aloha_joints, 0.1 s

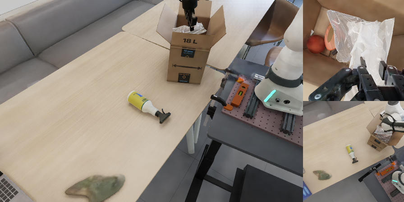R joints -22 8 10 -129 -14 128 -46, 481 -135 305, -17 -13 -98, -68 73 2, 22. Camera 161 834 848, 33 -57 -75, -86 -51 1
[-0.392, 0.140, 0.182, -2.248, -0.238, 2.240, -0.799, 0.26]

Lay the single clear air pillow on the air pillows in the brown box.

[-0.385, 0.165, 0.167, -2.321, -0.305, 2.345, -0.764, 0.00]
